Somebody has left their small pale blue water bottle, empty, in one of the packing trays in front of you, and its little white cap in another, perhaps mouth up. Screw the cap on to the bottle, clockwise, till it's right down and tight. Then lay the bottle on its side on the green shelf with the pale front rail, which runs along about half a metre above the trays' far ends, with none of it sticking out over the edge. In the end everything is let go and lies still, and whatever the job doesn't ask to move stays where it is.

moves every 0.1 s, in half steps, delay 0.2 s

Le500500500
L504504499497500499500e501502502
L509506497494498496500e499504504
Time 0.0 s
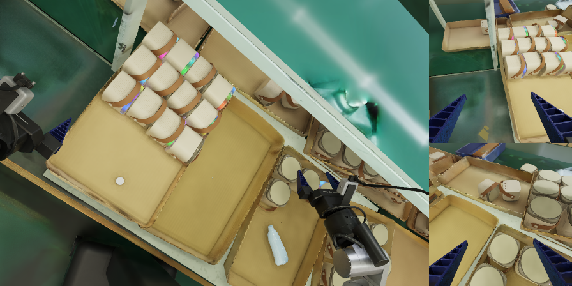C566 R665701261504557582600498497104e658674141 L484672290553558562576499435104e434637184

L513510495491498493500e500506506
L519514493488498491500e501508508
L523516492488496490500e501510508
L526518490485494488500e502512510
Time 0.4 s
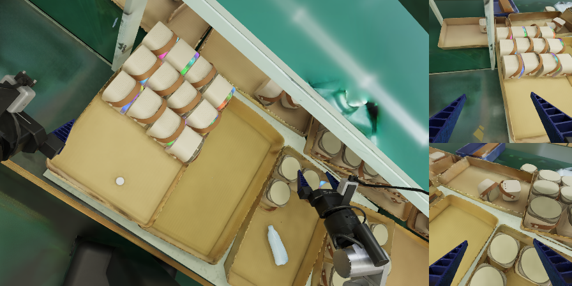C566 R665701261504557582600498497104e658674141 L486673290554558560577494436104e434638185

L531520487483494487500e501514515
L535522485480496486500e502516516
L537522485477494485500e502518518
L538524482476492485500e503518520
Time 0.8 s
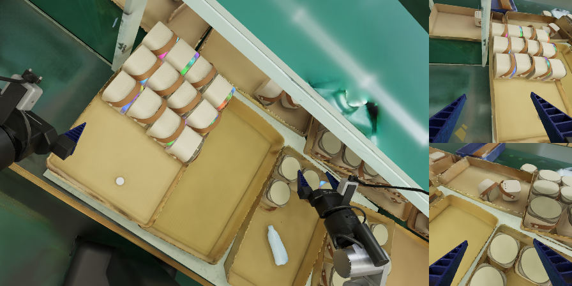C566 R665701261504557582600498497104e658674141 L492677288557560555579478442104e434641188

L544524480474494486500e502518523
L545526477471492485500e503518526
L547524477469492486500e503518526
L548526474467492486500e506518528
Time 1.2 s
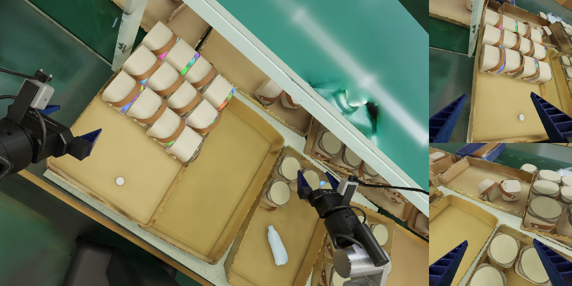C566 R665701261504557582600498497104e658674141 L500682284561563547578459453104e435645192

L548524474468490488500e506518530
L549526472467490491500e506518530
L550524469465490491500e508518533
L548524468466490493500e508516535
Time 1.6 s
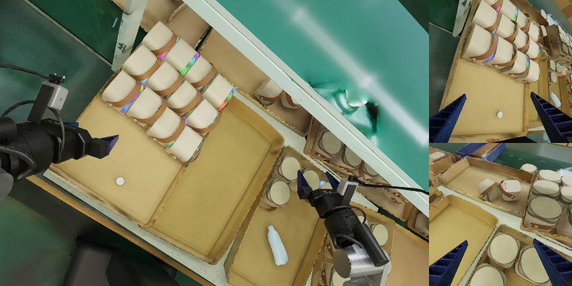C566 R665701261504557582600498497104e658674141 L508686280564567538577444470104e436648197

L545522467464488496500e510516535
L543522465463488498500e511514536
L541522466466488500500e511512536
L539522467467486501500e513512536
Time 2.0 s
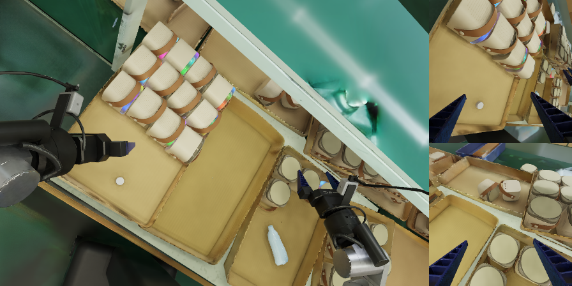C566 R665701261504557582600498497104e658674141 L518692272564573524575434497104e438652204

L536522466465486504500e514510538
L534520464467484508500e514508539
L528520466469484509500e515506537
L526518465470484511500e515504537
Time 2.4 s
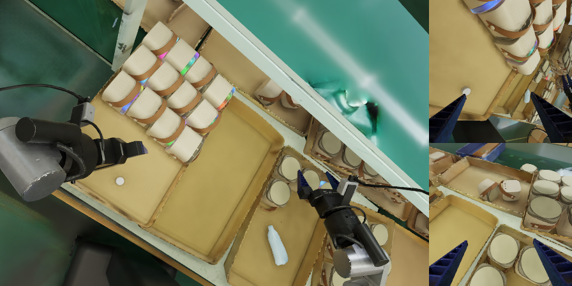C566 R665701261504557582600498497104e658674141 L526697266561578512575438524104e440654212

L519518470471482515500e516502539
L517516470476482515500e517502536
L513516472476480517500e517500534
L509516473477480519500e517498536
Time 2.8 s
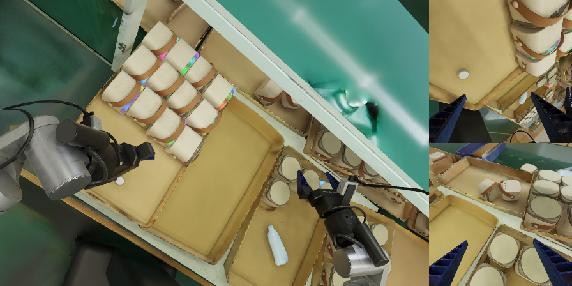C566 R665701261504557582600498497104e658674141 L530700259553585502574453547104e444655219

L505514479482480519500e517496534
L501514480483478519500e517496530
L500514481486478520500e517494530
L496512484488478519500e517492530
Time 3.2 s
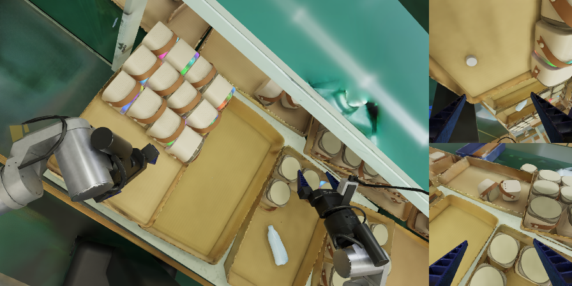C566 R665701261504557582600498497104e658674141 L532704254541591496569471566104e447655226

L494510489490478520500e517490528
L491510493492478520500e517490528
L491508493494478519500e516490526
L487506494496478518500e515490524
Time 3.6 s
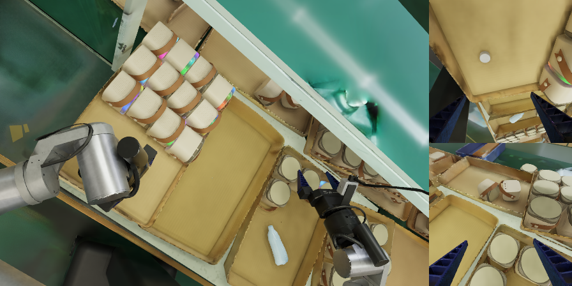C566 R665701261504557582600498497104e658674141 L531706251529596494559488580103e451653232

L488504496499480520500e515490524
L487504500500480517500e516490522
L488504502501480515500e513490519
L487502500501482515500e512490517
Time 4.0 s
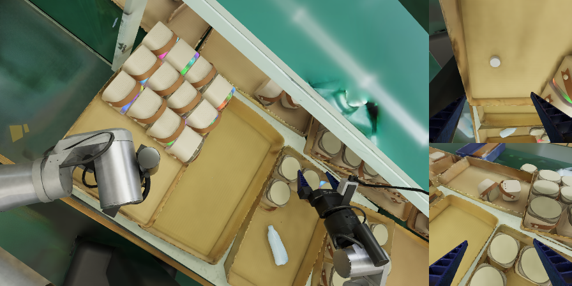C566 R665701261504557582600498497104e658674141 L528707251517598495545497589103e454651237

L488502502501484515500e512488517
L489500504502484512500e512490515
L489500504504486511500e509492512
L489500504503488509500e508492510
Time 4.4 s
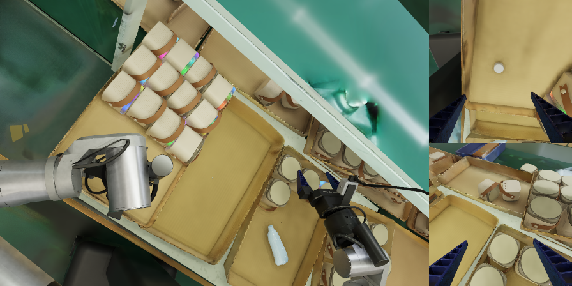C566 R665701261504557582600498497104e658674141 L527708251509600496534501594103e456649240

L491500503503490508500e505494509
L492500503502492506500e505494507
L496500501501496504500e504496505
L496500501e503498503
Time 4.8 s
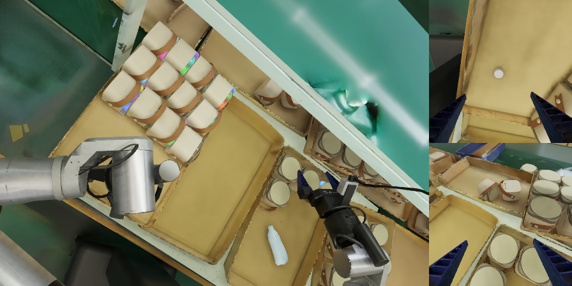C566 R665701261504557582600498497104e658674141 L524708252502600499523501597103e458648242

Le501498502
hold
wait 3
R500504487496498499500 L500504500503498501460
R498508477491496499500 L500506500501498502460
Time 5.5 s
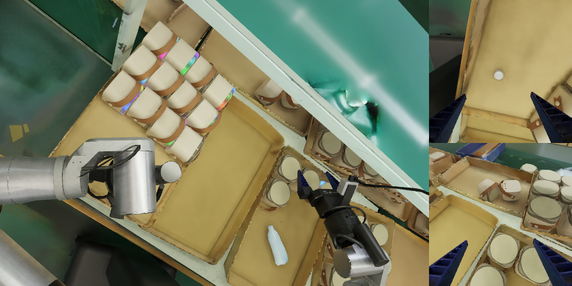C566 R665701261504557582600498497104e658674141 L524708252501600499522501598103e458647242

R498510471489496498500 L501508497500500500460e495474504
R498510471489496498500 L502508499500500500471e493466505
R498510471489496498500 L496508499499500503483
R499510473489496498500 L499508498498500501494
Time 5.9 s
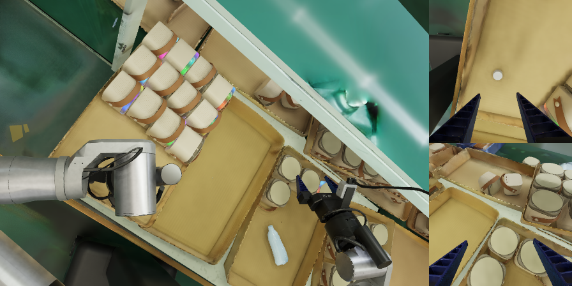C566 R664702257502561579600498499104e659672140 L524709252501600501521499598059e458646243

R500506481493496498500 L500506500
R499506479493496498500 L499508498e496482501
R499510473489496500500 L500508500e496478501
R498510471489496498500 L498508501
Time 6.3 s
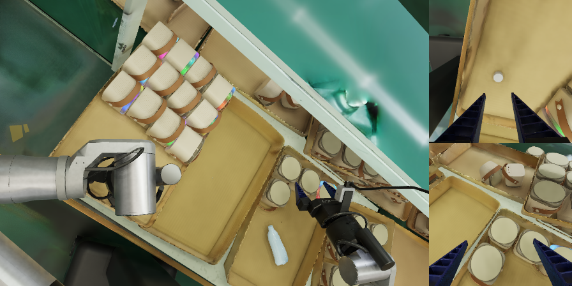C566 R664704252501567575600497502104e661668138 L524710252500600500521500598042e457643243

R499510473489496498500 L499508498
R496510472489496500500 L500510500
R500510470489496498500 L500510500
R499506479493496498500 L501508497
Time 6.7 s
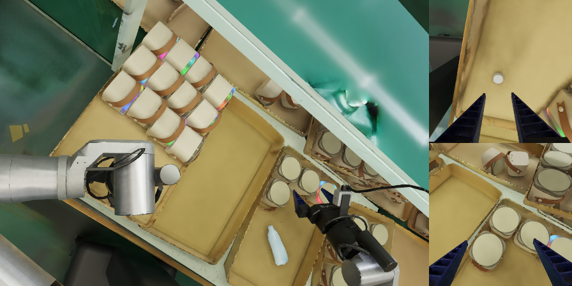C566 R663706246499572569600497505104e662666136 L524712252500600500521500598042e457641243

R500506481493496498500 L501506497e501490502
R499508475489496500500 L502508499e501490502
R498510471489496498500 L498508501
R498510471489496498500 L500510500
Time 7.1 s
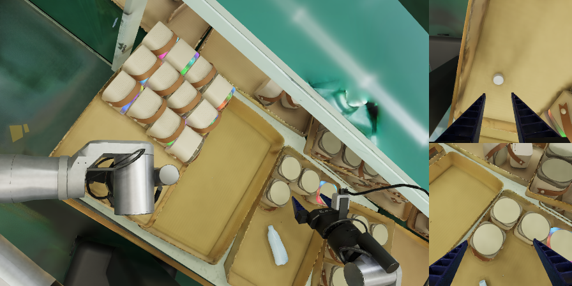C566 R663708241498577564600496508104e663663135 L524713252500600500521500598042e457641243

R497510469489494498500 L500510500
R500508470489496498500 L501510497
R499508479491498499500 L501506497
R498506482493496498460 L502506499
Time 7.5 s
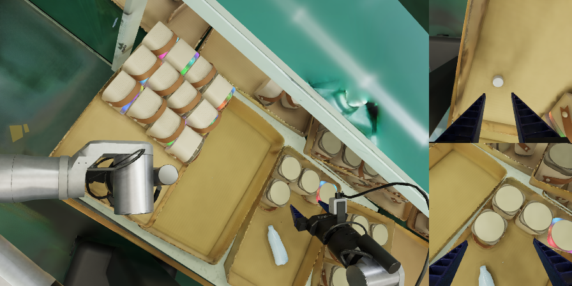C566 R663710235497582558599496511104e664660133 L524715252500600500521500598042e457641243

R497510475491496499460 L502508499
R498510471489496500472 L502510499
R497510469489496498492 L501510497
R498510471489494498500 L499510498
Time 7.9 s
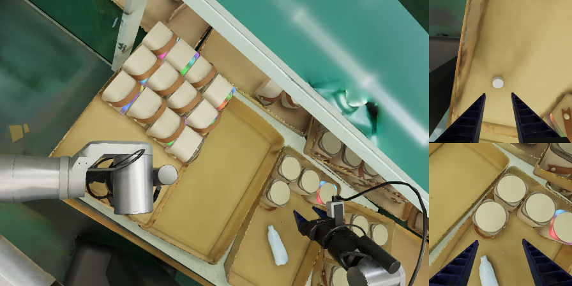C566 R662712232496584553599496513070e665659133 L524716252500600500521500598042e457642243

R498510471489494498500 L499510498
R501506478491498499500 L502508499
R499506479491498499500 L502508499
R497508475491496499500 L502510499
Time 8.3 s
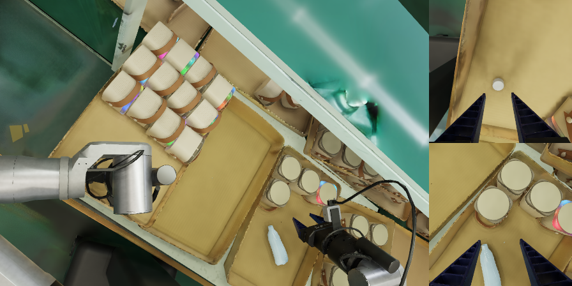C566 R662714225495589546598496517062e666656132 L524718252500600500521500598042e457643243

R498512471489496500500 L502510499
R497510469487496498500 L501510497
R498510471489494498500 L499510498
R496510472489494498500 L499510498
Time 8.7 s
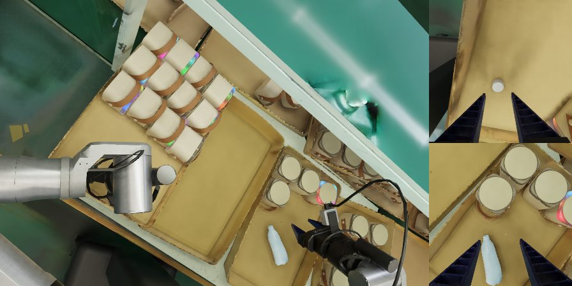C566 R661715220495592539598497520062e666654131 L524719252500600500521500598042e457644243

R498508477491498499500 L502508499
R497510480491498499500 L502504499
R497512474489496500500
R496514472489494498500
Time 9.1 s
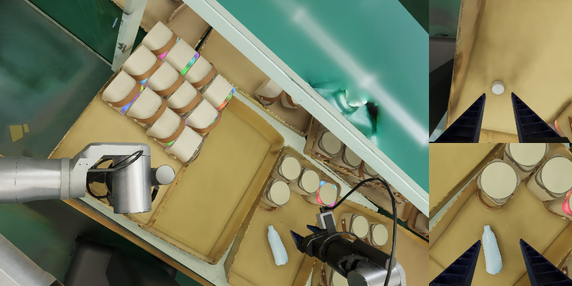C566 R661717215495594533597497523062e667652131 L524721252500600500521500598042e457644243

R498516471489494498500
R496516472487494498500
R497512475489496498500
R499514479489496498500
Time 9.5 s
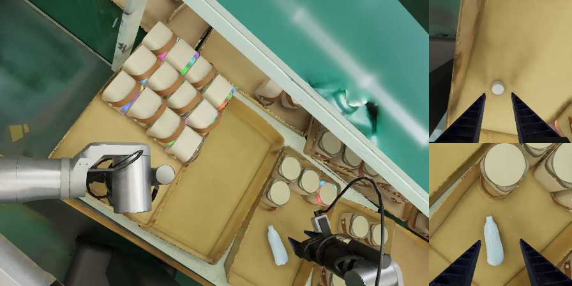C566 R660720210495597525596498527062e668651131 L524721252500600500521500598042e458644243

R499518479489496498500
R500520481489496498500
R500518481490496497500
R500516483490496497500
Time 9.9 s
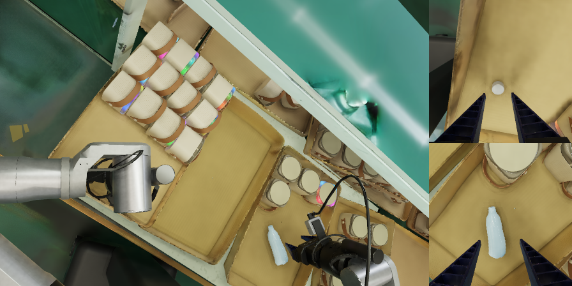C566 R660723205496598517595499530062e669650133 L524721252500600500521500598042e458644243

R499514485491496499500
R501510491493498498500
R502512493495498498500
R500512494495498498500
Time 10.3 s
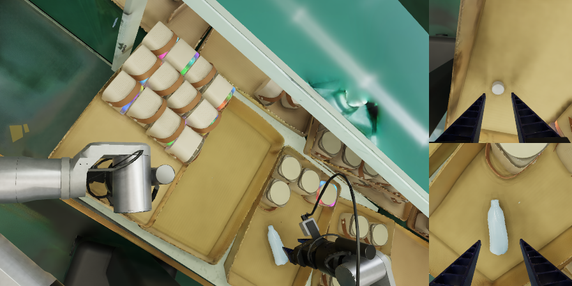C566 R659727202496599511595500532062e669650135 L524721252500600500521500598042e458644243

R500512494
R501512496495498498500
R501512496
R499510496496498499500
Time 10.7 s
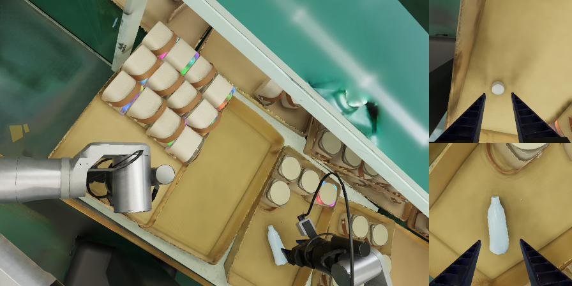C566 R659729201497600508594500533062e670650136 L524721252500600500521500598042e458644243

R499510496
R499510496497498499500
R499510496496498499500
R499510496e506496511
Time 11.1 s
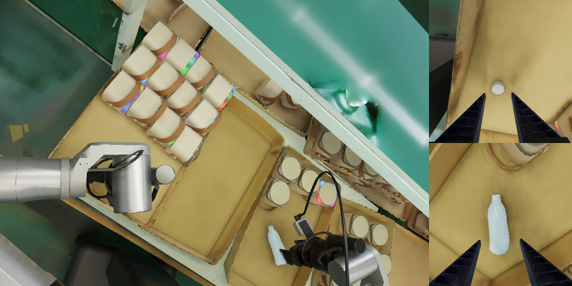C566 R659731200498600505594500535062e670651138 L524721252500600500521500598042e458644243

R499510496497500499500e505494509
R501508496495498498500
R501508497
R501508497497498499500
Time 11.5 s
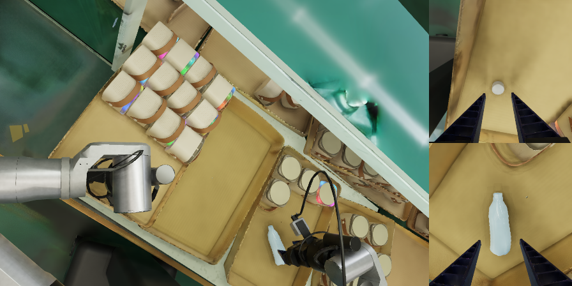C566 R659733199499600502593500536062e670651139 L524721252500600500521500598042e458644243

R499508496
R499504498
hold
hold
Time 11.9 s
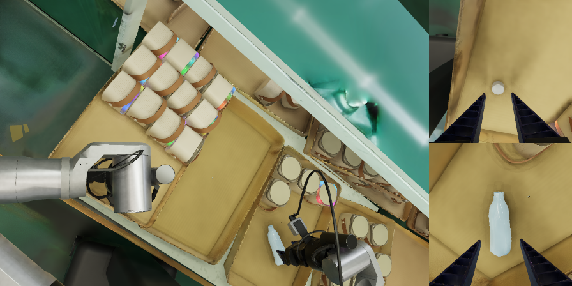C566 R659734199499600501593500537062e670652140 L524721252500600500521500598042e458644243

hold
R500514500 L500504500
R500526500497500499500 L500510500
R497530499 L500512500
R498528501 L497512499
R498528501 L498512501
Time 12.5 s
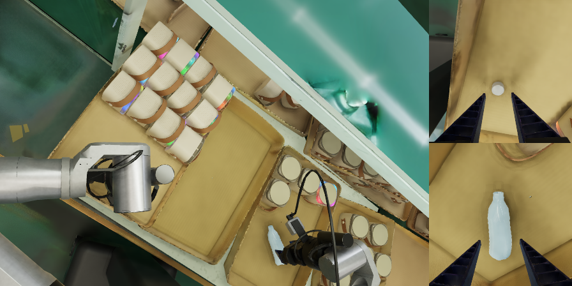C566 R659738199500600500593500537062e670654141 L524722252500600500521500598042e458645243

R499518503 L498508501
R498518501 L500508500
R499524503 L500510500
R498520501 L499508498
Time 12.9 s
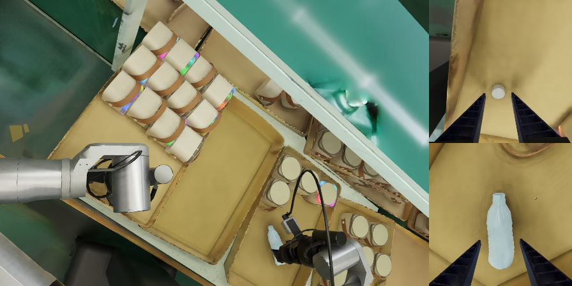C566 R659742199500600499593500537062e669657141 L524724252500600500521500598042e458646243

R499520503 L498508501
R499524503 L498510501
R498516501 L498506501
R501504502
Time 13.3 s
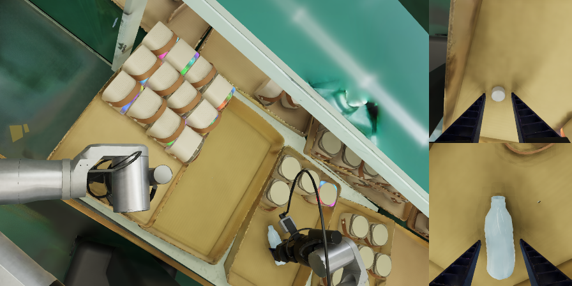C566 R659746199500600499593500537062e668659141 L524725252500600500521500598042e458647243

R501500504502498499463 L500500500503500501472
R499500503500498500463 L500500500503500501473
R498500501500498500476 L500500500500500500484
R500500500500500500483 L498500501500500500495
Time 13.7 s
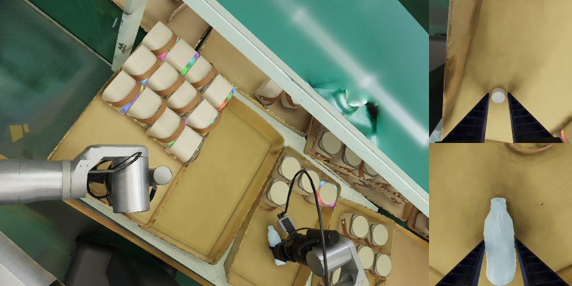C566 R659748199500600500593500537049e667660141 L524726252500600500521500598031e458647242

R500500500500500500483 L499500503500500500495
R500500500500500500483 L498500501500500500495
R499488503 L500492500497496499505
R497476503501500502490 L502482499497492497500
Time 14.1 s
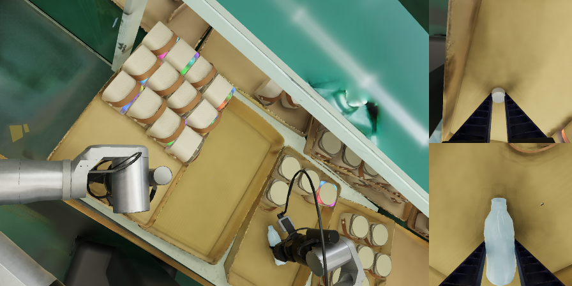C566 R659748199500600500593500537043e667660141 L524726252500600500521500598020e458647242

R499468504503498501490 L503476503496492495500
R499468504 L504476501496494495500
R499470503501498502490 L503476503494494496500
R497470503 L505476502494492494500
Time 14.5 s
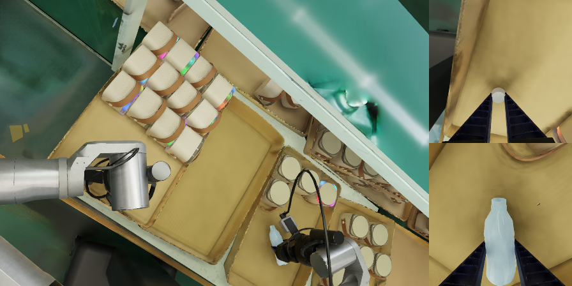C566 R658744199499600500593501538043e668658141 L524723251502600497517502599020e457645242

R501470502 L504476505496492495500
R498480501 L503484501497494497500
R498482505503498503490 L505484502497494497500
R491478510504498505490 L507482502496494495500
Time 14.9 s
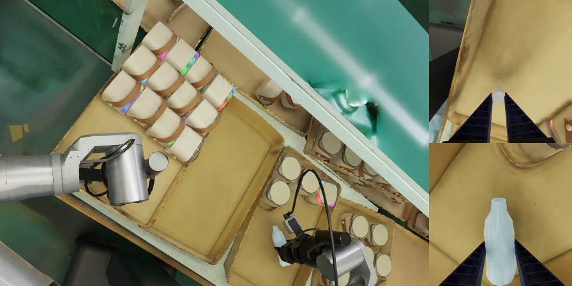C566 R657738200498600501592502539043e670655141 L525719251505600493512506599020e455642242

R492474513506496504490 L507478502495492493500
R490472512506496504490 L507480502494492494500
R491472512506496504490 L507480502494492496500
R490474512504496505490 L509480501496492495500
